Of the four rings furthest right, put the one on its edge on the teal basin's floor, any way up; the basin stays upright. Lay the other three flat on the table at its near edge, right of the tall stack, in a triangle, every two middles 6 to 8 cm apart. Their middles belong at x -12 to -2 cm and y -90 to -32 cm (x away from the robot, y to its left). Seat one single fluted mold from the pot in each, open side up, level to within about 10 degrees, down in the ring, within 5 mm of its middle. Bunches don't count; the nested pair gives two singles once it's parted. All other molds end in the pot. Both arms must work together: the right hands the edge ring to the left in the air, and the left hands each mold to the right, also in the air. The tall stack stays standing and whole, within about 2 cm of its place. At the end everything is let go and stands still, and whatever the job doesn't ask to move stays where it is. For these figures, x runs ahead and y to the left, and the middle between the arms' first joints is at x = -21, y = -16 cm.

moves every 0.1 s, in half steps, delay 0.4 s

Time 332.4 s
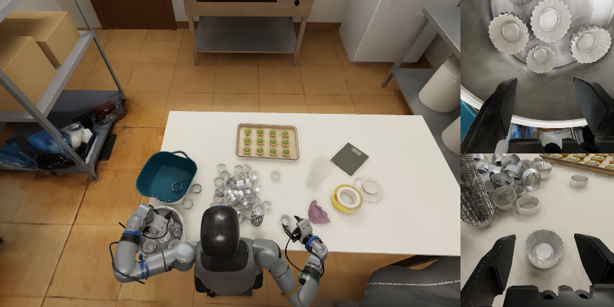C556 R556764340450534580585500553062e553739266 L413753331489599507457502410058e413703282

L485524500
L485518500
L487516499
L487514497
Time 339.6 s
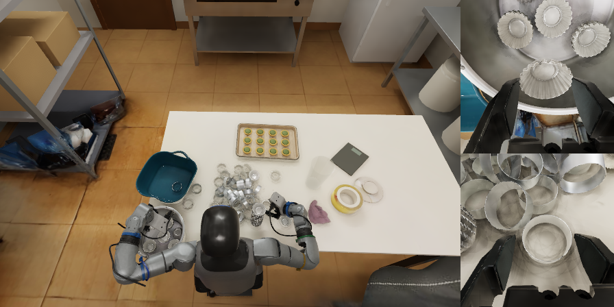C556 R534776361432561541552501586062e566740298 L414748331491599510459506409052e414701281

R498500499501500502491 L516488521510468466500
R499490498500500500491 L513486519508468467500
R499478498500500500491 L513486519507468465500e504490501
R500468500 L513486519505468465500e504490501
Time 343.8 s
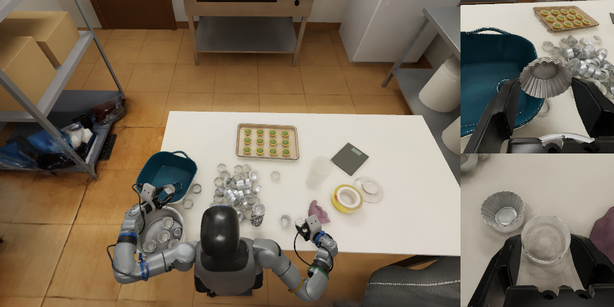C556 R571772339463559572589499546047e560735271 L431731361551536578586482452052e413704282

R502510491 L539520537484508488500
R502508491 L546536539477512490500
R502508491 L558538547477518492500
R500506494 L537564531471512500500
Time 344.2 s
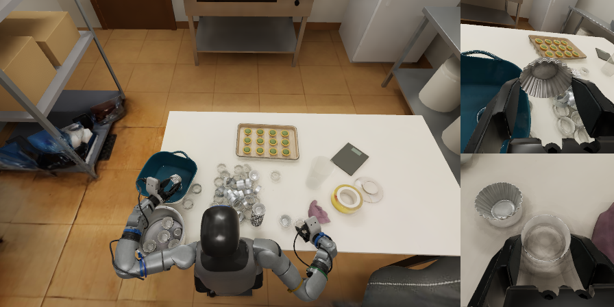C556 R571774339463559572589499546047e560736271 L439722370554519582583470453052e411710287

R501504496498502499514 L537568529472510510500
R499502496498500501514 L549540535483512515500e511508565
R499500498498500501509 L563522541490514517500e521520587
R498500501 L559544542484512527500
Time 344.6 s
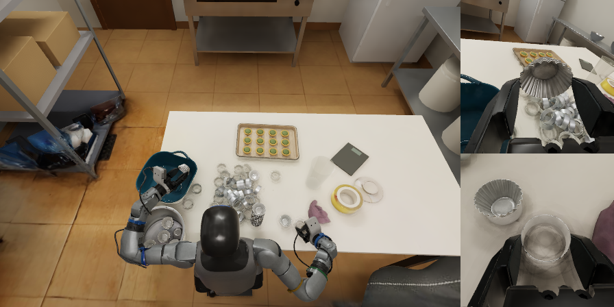C556 R571775338463559571589500546047e560736271 L448718377562514577576464446052e409721300

L556542539486512533500
L554532539490512534500
R501492502 L554530539494510533500
R500484500 L555526541497510534500e556490570
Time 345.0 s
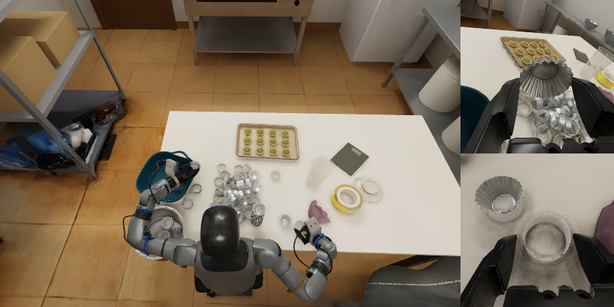C556 R571775338463560571589500546060e559736271 L459722384568521570572462441052e412723313

R501478502 L555520541499510533500e561482564
R501476502 L553518535503506532500
R501476502 L552520532506500531500
R502476501 L561520525508500531500
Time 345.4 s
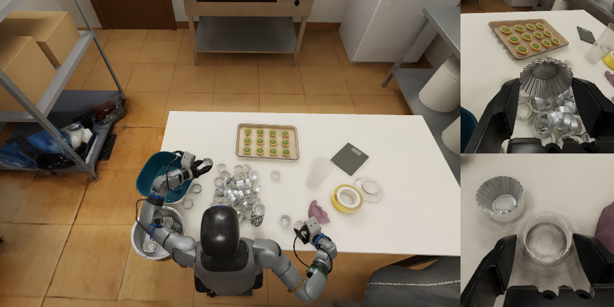C556 R571775338463561570589501546060e560736271 L472727390571536561571471436052e420723328

R503482503 L536508519508500523500
R503488503 L536506517510498522500
R502494501 L547506521511498524500
R502496499 L569508519512502528500
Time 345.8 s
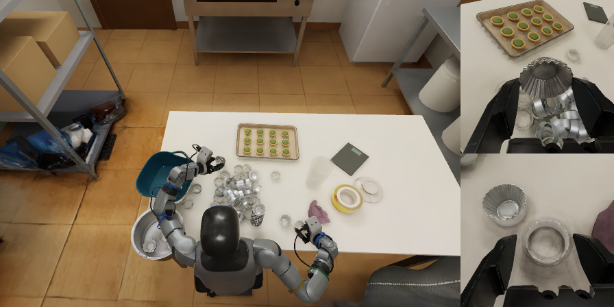C556 R571772338463561570589501546060e560734270 L485732395567549556570482431052e431721338

L535502522512498522500
L533504522512498522500
L539500523513498519500
L548498518513500519500
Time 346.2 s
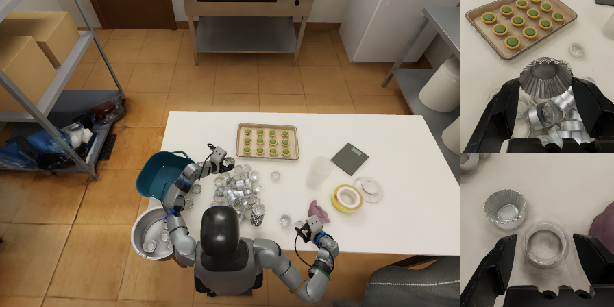C556 R571770338463561570589501546060e560733270 L495736397562556555570492429052e440720342

L530496521513498517500
L522494521512498515500
L518490520512498513500
L515488517511498511500
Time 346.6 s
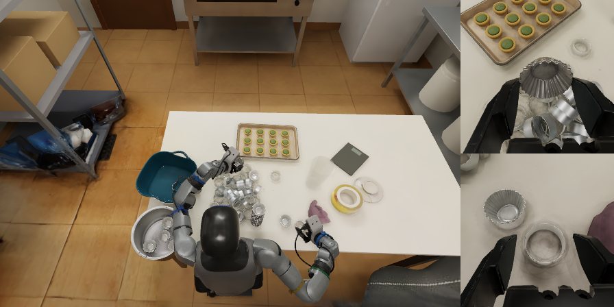C556 R571770338463561571589500546060e560733270 L505740399556562555569502428052e450717345

L510486516511498510500
L506484513510500508500
L506482513510500506500
L506482513510500506500
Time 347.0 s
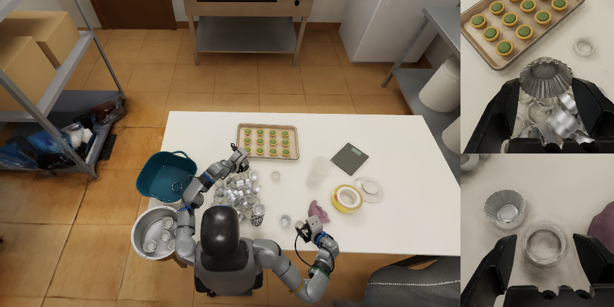C556 R571770338463560571589500546060e560733270 L510742400551565557569509428052e458715345

L506482513510500506500
L506482513510500508500
L501480512510500506500
L497478511512500505500
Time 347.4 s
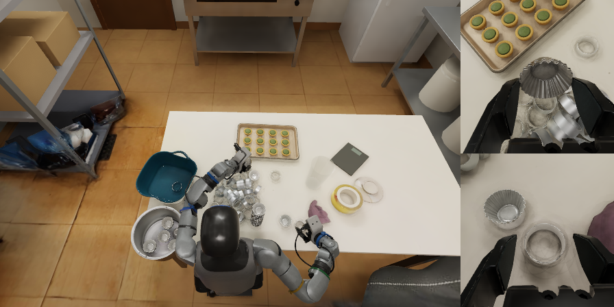C556 R571770338463560571589500546060e560733270 L513743401549566557569511428052e462714344

L494478510511500503500
L496478509511500503500
L496480509509500502500
L494480510509500502500
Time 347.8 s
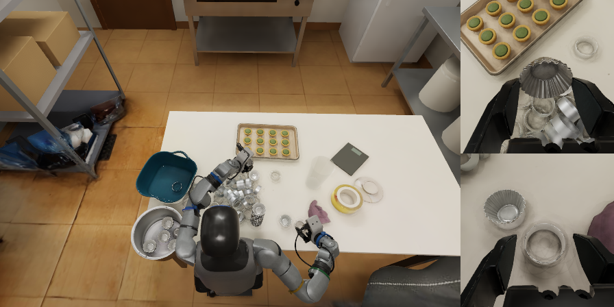C556 R571770338463560571589500546060e560733270 L514744401548567557568513428052e465713344

L498484507507500502500
L499488502
L501494502
L500498500
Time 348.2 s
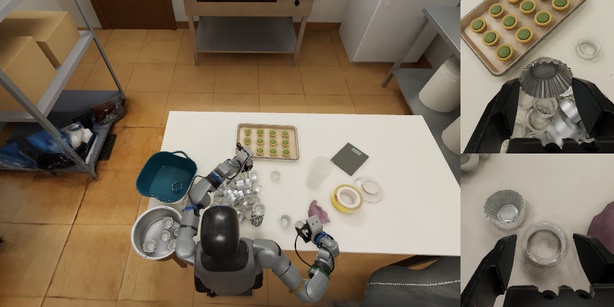C556 R571770338463560571589500546060e560733270 L514742402548566558568515428052e465713344

hold
hold
hold
R491492513507498496511
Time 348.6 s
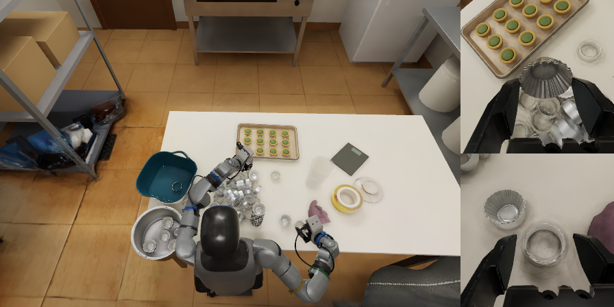C556 R571770338463560571589500546060e560733270 L514741403547565560568517428052e465712344

R484484525513496494510
R473474547522490488505
R466468559529488484500
R469476548524490487500
R465478549522490488500
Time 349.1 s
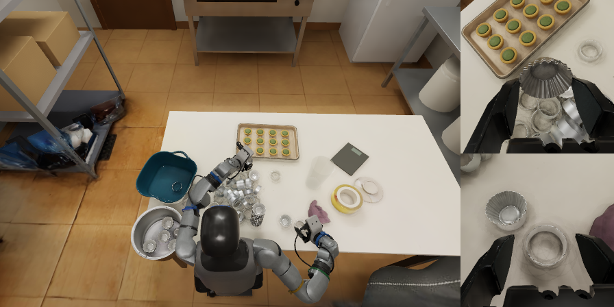C556 R570769339463559572588499547067e560734270 L514741403547565560568517429052e465712344

R461474556524488487500
R464478551522488488500
R462478552524488487500
R460478558525488485500
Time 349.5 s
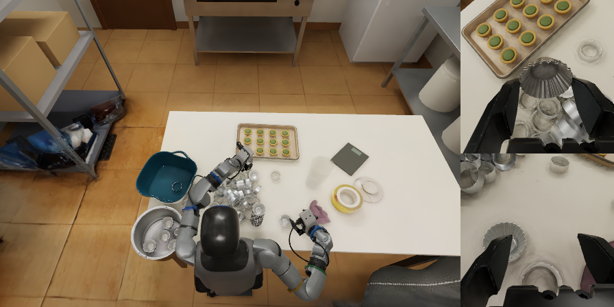C556 R565764348463550578585485550069e560736272 L514741403547565560568517429052e465712344

R461478554524488487500
R458482553522490488500
R455480558523488486500
R455480556523488486500
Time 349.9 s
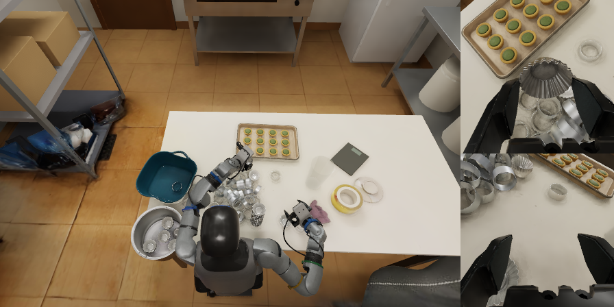C556 R560760356461543582581474552069e561739276 L514741403547565560568517429052e465712344

R455480556523488486500
R456480559524488487500
R457482555522490488500
R454484554523490486500
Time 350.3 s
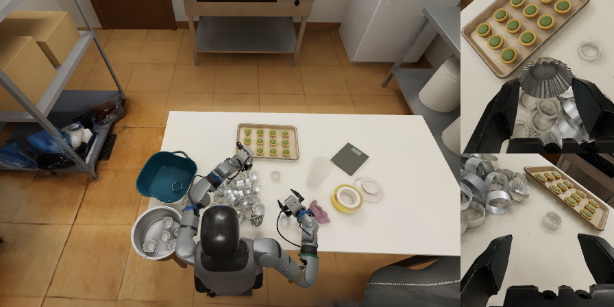C556 R552755367458531585574458552069e561743284 L514741403547565560568517429052e465712344

R448482553525488485500
R451482548523488486500
R446482546523488486500
R440478545527488484500
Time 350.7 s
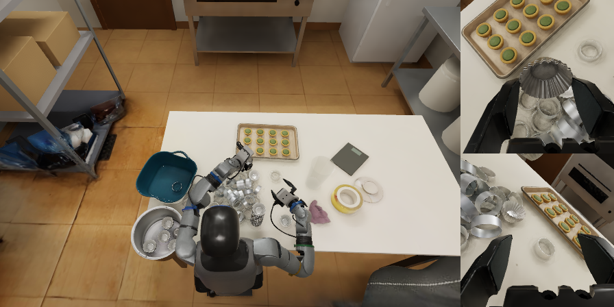C556 R545750378454521586568445550069e561746293 L514741403547565560568517429052e465712344

R444478540524490487500
R446482529521490486500
R449484524520492488500
R451482519520492488500
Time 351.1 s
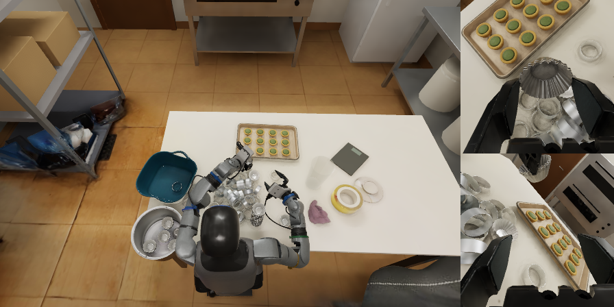C556 R536746386450512586560433544069e560749301 L514741403547565560568517429052e465712344

R459484517516492491500
R464484514512492493500
R473488509509494495500
R477490506509496495500
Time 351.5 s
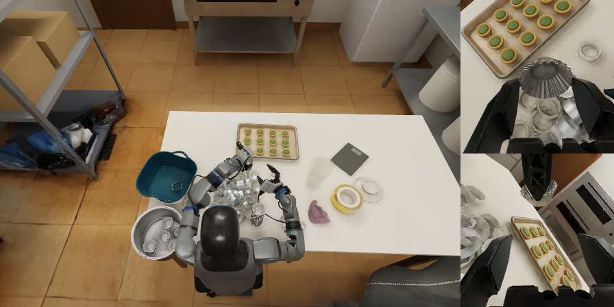C556 R528743391446505584553424538069e557750308 L514741403547565560568517429052e465712344

R475488507509496495500
R473484507509494495500
R473484507509494495500
R473484507509494495500
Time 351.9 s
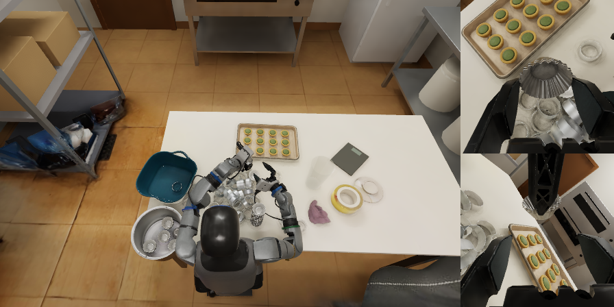C556 R524742393444502583550421535069e556750311 L514741403547565560568517429052e465712344

R475486507509496495500
R481488505507496496500
R486490504506496498500
R488490503
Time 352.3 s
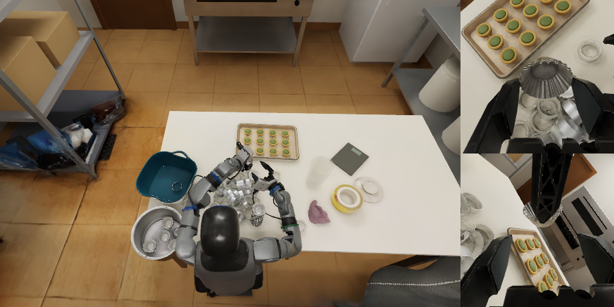C556 R522741394443500582548419533069e555751312 L514741403547565560568517429052e465712344

R488488503
R488488503
R492492502
R494496500
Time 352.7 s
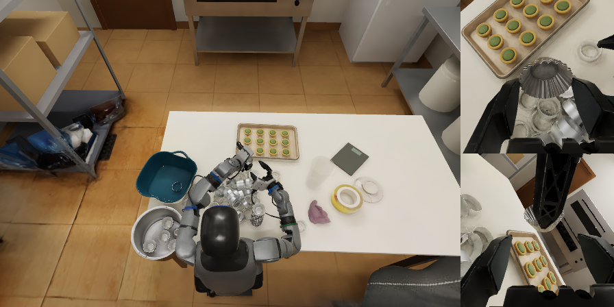C556 R521741394442499582546417532069e555751313 L514741403547565560568517429052e465712344

R496498501
R498498501
hold
hold
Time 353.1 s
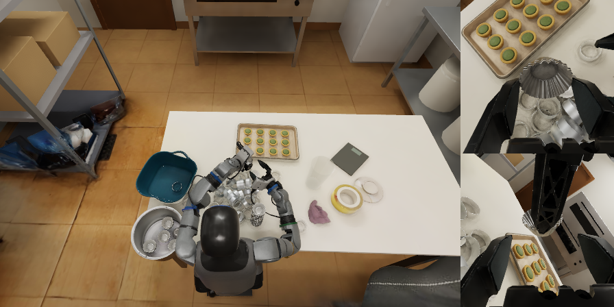C556 R519740395441498581546417531069e555750314 L514741403547565560568517429052e465712344

hold
R494500508
R490500515498500501500
R485504523
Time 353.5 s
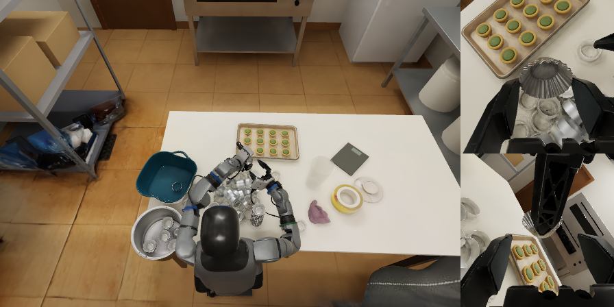C556 R519740395441498581546417531069e554750314 L514741403547565560568517429052e465712344

R488508524494502502500
R489508522
R493508519
R493508514
R496506509
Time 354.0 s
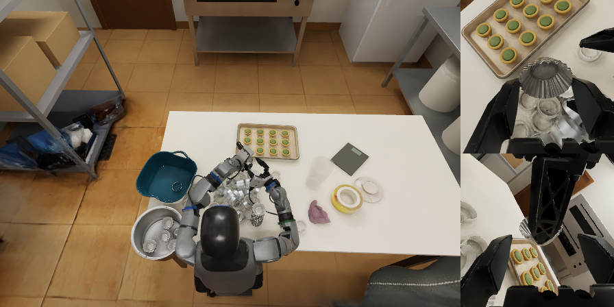C556 R517739397441497580546417531069e553750316 L514741403547565560568517429052e465712344

R496504509
R495502512498502501500
R495502512
R495504512
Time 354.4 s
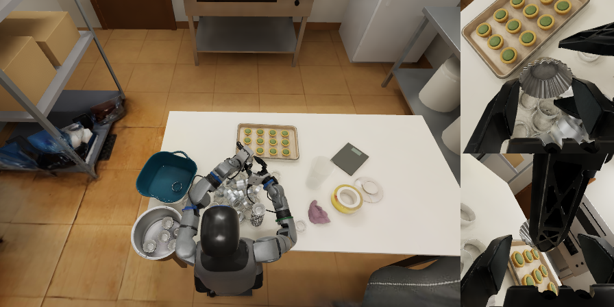C556 R515739400441498581546417532069e551750319 L514741403547565560568517429052e465712344

R496504509
R499504504498502501467 L500500500500500500509
R501502502498502501467
R501502502498500501481
